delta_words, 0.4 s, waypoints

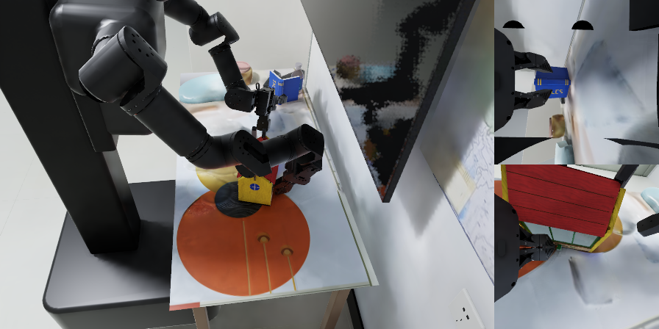R 106 1012 871, -39 89 24, 92 40 0, 0. L 128 948 1349, 35 41 84, -93 1 38, 47. Camera 1032, 0 71 70, 100 0 0

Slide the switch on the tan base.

R right 4 up 3 away 12 tipaway 0 L right 0 open 1
